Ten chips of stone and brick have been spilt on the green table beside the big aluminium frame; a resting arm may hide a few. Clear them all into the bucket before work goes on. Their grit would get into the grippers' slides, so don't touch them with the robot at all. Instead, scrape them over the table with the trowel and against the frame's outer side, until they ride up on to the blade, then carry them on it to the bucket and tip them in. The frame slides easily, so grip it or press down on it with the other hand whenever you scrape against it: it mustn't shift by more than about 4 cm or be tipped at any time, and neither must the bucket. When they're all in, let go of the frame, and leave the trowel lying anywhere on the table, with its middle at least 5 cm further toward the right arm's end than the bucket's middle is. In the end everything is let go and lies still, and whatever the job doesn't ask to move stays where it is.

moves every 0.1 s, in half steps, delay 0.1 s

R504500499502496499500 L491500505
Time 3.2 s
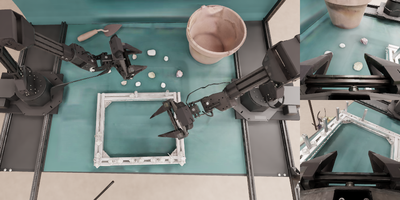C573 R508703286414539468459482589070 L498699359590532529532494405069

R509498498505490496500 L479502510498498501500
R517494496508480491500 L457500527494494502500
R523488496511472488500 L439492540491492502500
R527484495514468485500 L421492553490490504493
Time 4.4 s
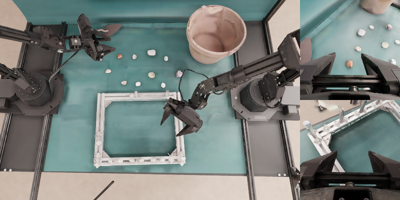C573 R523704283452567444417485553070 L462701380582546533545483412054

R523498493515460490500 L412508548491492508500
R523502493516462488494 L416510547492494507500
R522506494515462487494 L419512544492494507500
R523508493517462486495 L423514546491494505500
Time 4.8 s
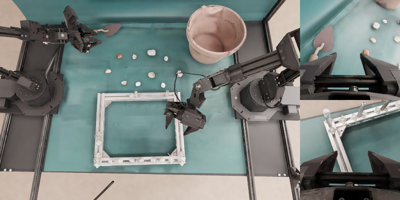C573 R529706283476578442404490527065 L444704390578553534551479416050

R522508492517462486500 L427514547491492505500
R521506490515464487500 L433512548493492504500
R522504483512464487500 L439510545493494504500
R515502484511474491500 L456506535495496504500
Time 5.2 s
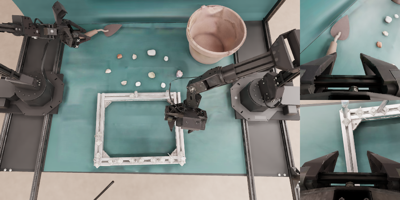C573 R535708283497584446400499505063 L431707396575557534555476420050

R507498486506480495500 L470504526
R499496487503490500500 L488502516
R494492490 L493498514
R492490488 L499494514
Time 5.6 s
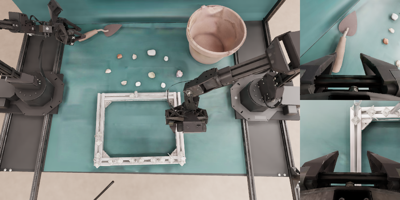C573 R537709283504586449400503498063 L428708398574559533555476420050

R492492488 L499494514
R492490488 L498494513
R492490488 L499494511
R489490491 L498496510
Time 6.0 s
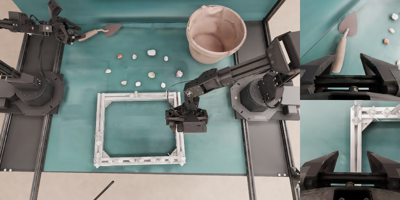C573 R537709282504586449400503497063 L428707398574559534555477420050

R492492494 L500498506
R496496495 L500498506
hold
hold
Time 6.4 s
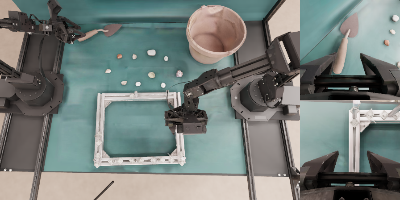C573 R536708281503586449400502497063 L427707399574558534556476420050

hold
hold
R498506501 L500506503500504500500
R497514503 L500510506500510500500
R496528501500500500495 L501522510500522500500
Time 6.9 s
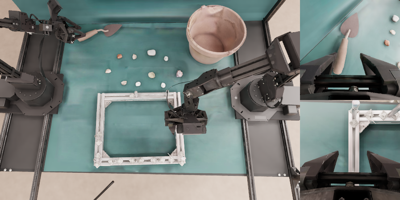C573 R535708281502586449400501498063 L428708400574558533554475420050

R497544503500500497495 L501532513500532500500
R498552504500500497493 L501544510500528500495
R503554503500500497495 L498550507500520500495
R504550505500500497493 L501546502500512500492
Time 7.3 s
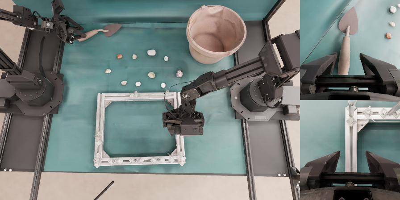C573 R534714281501586448400500497056 L428714402578558522543475413047

R510550505502500496495 L499540498503506500494
R511540506502500496495 L500528497503502500495
R514532507 L499518498
R514522507 L499508498
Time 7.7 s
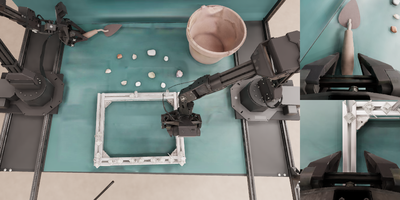C573 R533719281501586448400499497049 L428720402579558519540476411040

R514518507 L499504496
R511514506
R512514505
R512512505
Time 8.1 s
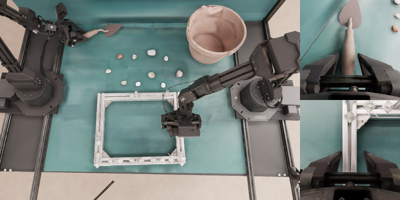C573 R533720281501586448400500497048 L428721402579558519540475412039

R510508505 L502500496
R508506503 L499500496
R504504502
hold
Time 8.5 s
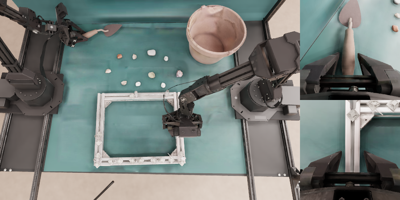C573 R535721281503586449400501497048 L428721402579558520540476411039

hold
L502500496
L502500496
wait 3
R498500501500500500460 L500498500500500500460
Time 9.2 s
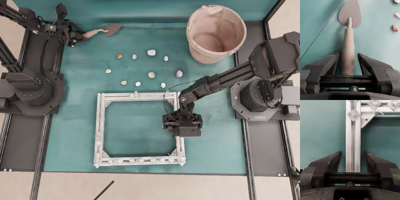C573 R535722281503586449400501497048 L428721402579558519540476411039

R500500503500500500460 L500498500500500500460
R500500503500500500466 L500498500500500500474
R498500501500500500471 L500500500499500498474
R500498500500500500471 L500498500499500498474
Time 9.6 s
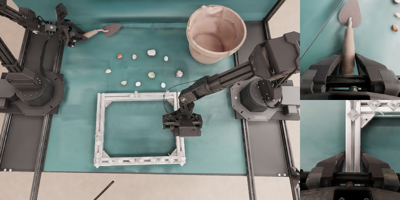C573 R535722281503586449400501497030 L428721402579558519540476411026

R500500503500502500471 L500498500
L501488502
L500478503
L498456489503500503490
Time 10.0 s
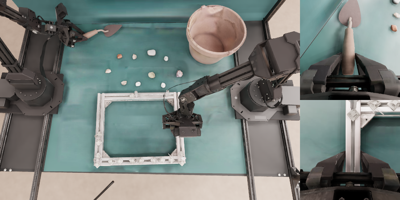C573 R535722281503586449400501497030 L428721401579558519540475412026

L495440476504500507490
L487436440505502515490
L482442409504506523490
L481456389505510527490
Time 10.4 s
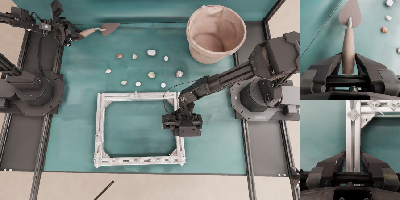C573 R535722281503586449400501497030 L426711395575563520541478412026

L480468380505510530490
L480488377505510530490
L479506372505512533490
L482520394505512527490
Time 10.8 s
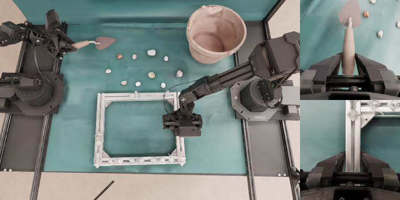C573 R535722281503586449400501497030 L422705371563576519541489409026

L486530414505512524490
L494538450503506516490
L500544473502506509490
L502534490
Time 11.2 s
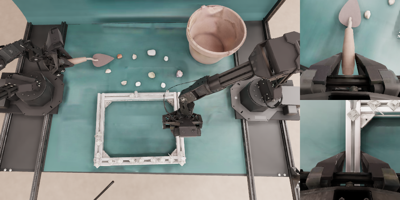C573 R535722281503586449400501497030 L420710359556581518536496407026

L502524499
L503514500
L503508500
L501504502
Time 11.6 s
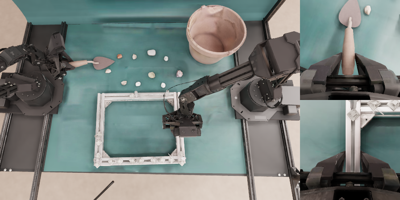C573 R535722281503586449400501497030 L420713358555581519536497407026

L503504500
L503504503
L503502503
hold
hold
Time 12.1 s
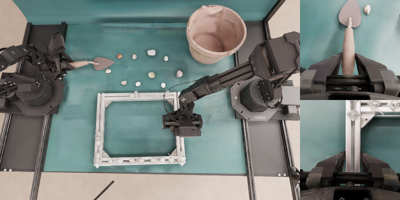C573 R535722281503586449400501497030 L420714358555582518536496407026

hold
hold
hold
L501498504
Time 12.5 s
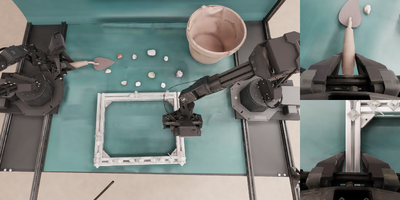C573 R535722281502586449400501497030 L421714358555582517536495407026

hold
hold
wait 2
L500498500500500500509
hold
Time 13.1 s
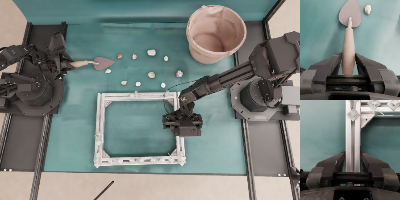C573 R535722281502586449400501497030 L421714358555582517536496407026

L502500499500498497500
hold
L502500499504498489500
L502500496506498482500
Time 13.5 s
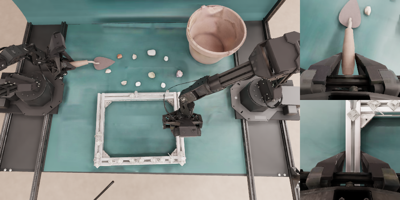C573 R535722281502586449400501497030 L421713359556581518535497406026

L502504487503494482500
L507504481498494486500
L519506470498500491500
L527508464497504497500
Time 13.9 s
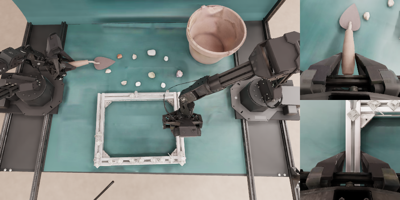C573 R535722281502586449400501497030 L422712358563575522537497407026

L540508457497514500500
L548510458498522501500
L552510463498524501500
L555506468498524501500
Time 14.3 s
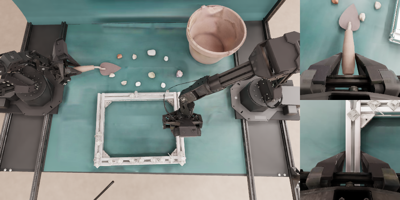C573 R535722281502586449400501497030 L431713351565575514526496403027

L557500474500528500500
L555498478502530499500
L546498486499532498500
L539498493499536498500
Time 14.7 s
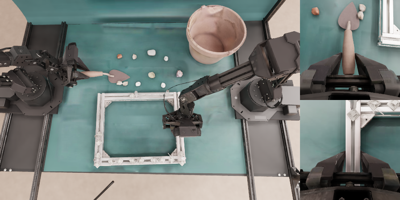C573 R535722281502586449400501497030 L439714347566575504509497400027

L531496497499538498500
L528494499497538497500
L522496494500530497500
L517498486500524497500
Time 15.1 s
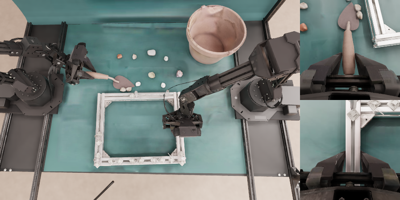C573 R535722281502586449400501497030 L445713345566574488486496401027

L510498478500514500490
L506498471500510500490
L503500473
L500498476
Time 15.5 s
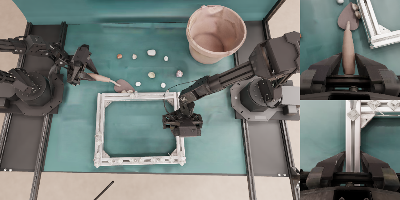C573 R535722281502586449400501497030 L447713343564575483478496403026

L497502484496500498490
L495504491492500499490
L493504504484500500490
L493502514480500499490
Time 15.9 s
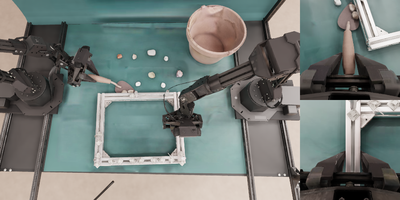C573 R535722281502586449400501497030 L447714341565574481478494403026

L497488527475500498490
L499474538469500498490
L497456545475500498490
L497444548483500499490
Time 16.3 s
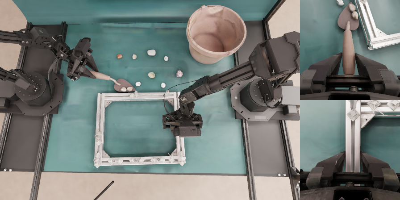C573 R535722281502586449400501497030 L447711346565570469478479405026

L495450536490500501490
L495460528
L497474515
L501484507
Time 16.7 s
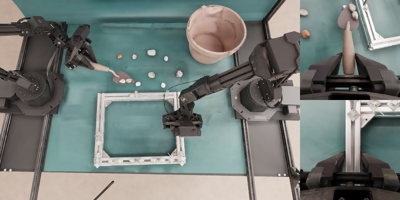C573 R535722281502586449400501497030 L446705352564569465479472406026

L501490504
L498492501
L500492503
L500492503
L501492502
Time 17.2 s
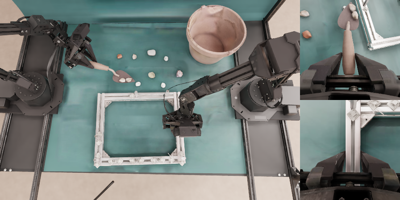C573 R535722281502586449400501497030 L446704353564568465478472406026

L501494502
hold
hold
hold
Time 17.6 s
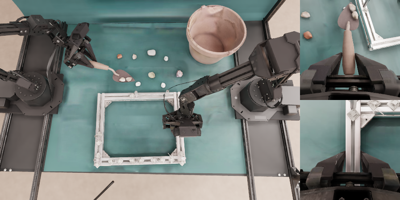C573 R535722281502586449400501497030 L446703353564568465478473406026

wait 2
L510490505500500497490
L518480508
L543452519505500493490
L564432524511500491490
L586414532514500488490
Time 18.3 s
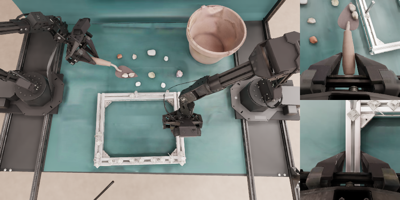C573 R535722281502586449400501497030 L450698356567567467480474406026

L599406538514500488490
L610406545513500491490
L620408550510502494490
L625412553509502495490
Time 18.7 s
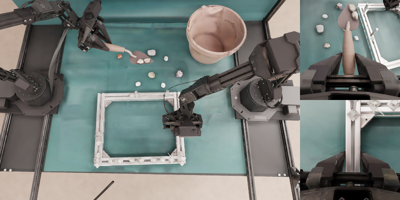C573 R535722281502586449400501497030 L467682364571565473480481404026

L628414553509502495490
L627420551513502497490
L626424550516502497490
L627438551521500497490
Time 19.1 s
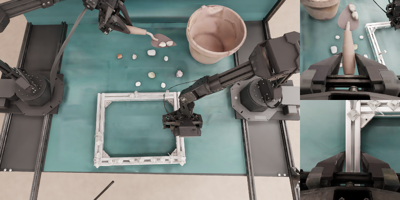C573 R535722281502586449400501497030 L489668374572565475480485403026

L625448553527500498490
L624456554533500498490
L625456553536500498490
L617460549537504497490
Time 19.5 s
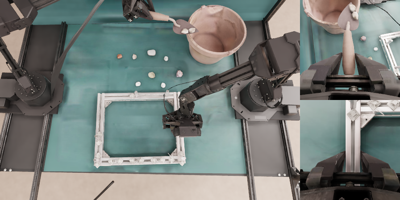C573 R535722281502586449400501497030 L512661386571569486481500402026

L607460547539506496490
L585470537543512495490
L569476530546518492490
L554482522550524491490
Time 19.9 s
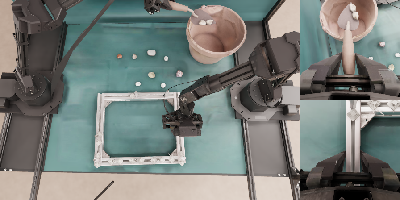C573 R535722281502586449400501497030 L526660393570571496476518405026

L544486514552528489490
L540486516552530489490
L540484516552530489490
L539486511550528488490
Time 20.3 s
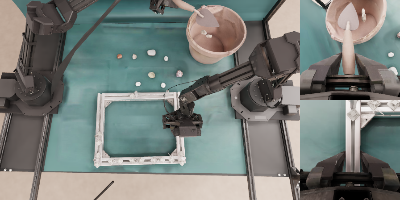C573 R535722281502586449400501497030 L533663397571571503459544420026

L539484508548526488490
L531482505542522487490
L525482502538518488490
L509470495522508489490
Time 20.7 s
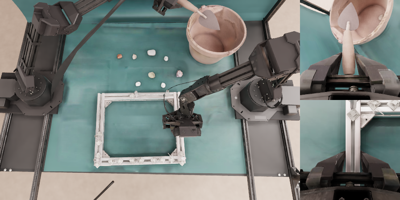C573 R535722281502586449400501497030 L538666400575566509449565444026

L494470487509502492490
L470444478490496495490
L451406474476490494490
L428398469469482495490
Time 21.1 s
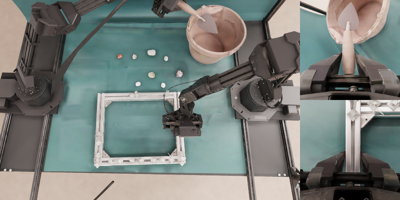C573 R535722281502586449400501497030 L535666397573568506448561440026

L411410471466476495490
L395440467470470497490
L387464458475466495490
L383482453479464494490
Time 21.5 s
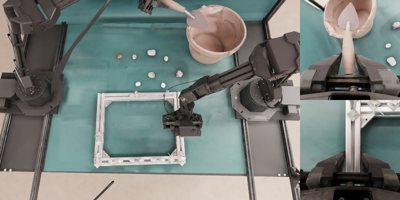C573 R535722281502586449400501497030 L520660393571570503457546422026

L380492450479462494490
L376506454480462496490
L372516460483462496490
L369536471485462495490
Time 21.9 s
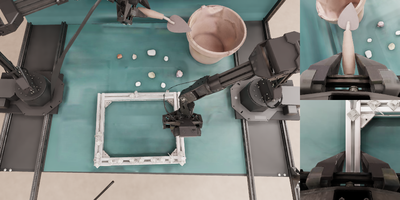C573 R535722281502586449400501497030 L500663385570571508476533409026

L366554476485462495490
L362570485486460496490
L361580486486460496490
L362584485486460496490
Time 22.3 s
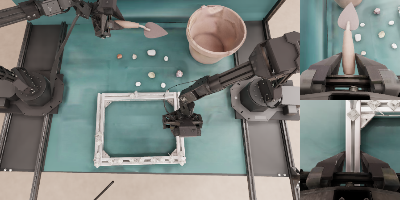C573 R535722281502586449400501497030 L476674380568572515498523403026

L361586486486460499490
L359586484484460500490
L359590484484462500490
L369590484486464499490
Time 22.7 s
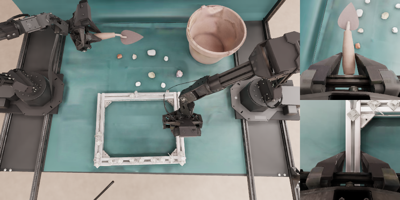C573 R535722281502586449400501497030 L451688377564573523521513403026

L378594484484466500490
L412590484486474499490
L443584483487482501490
L474570483491490502490
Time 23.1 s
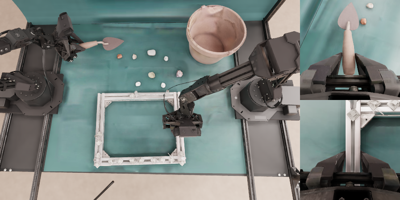C573 R535722281502586449400501497030 L432703375560574529537506407026

L493560485494496502490
L498544489494498502490
L501536486494498502490
L499524487
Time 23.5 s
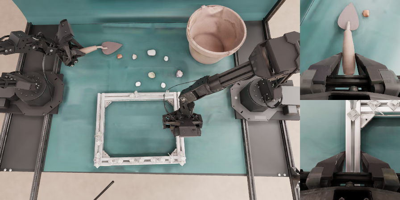C573 R535722281502586449400501497030 L431710374560574530541504409026

L498518486
L497514487495502504490
L497514487495504504490
L497514487495504504490
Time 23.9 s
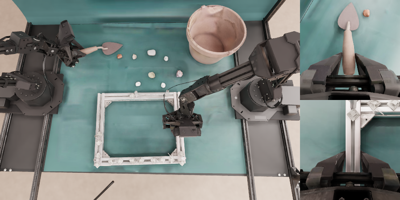C573 R535722281502586449400501497030 L431711374560574530542503409026

L496514490
L498510491
L498508494
L499504496
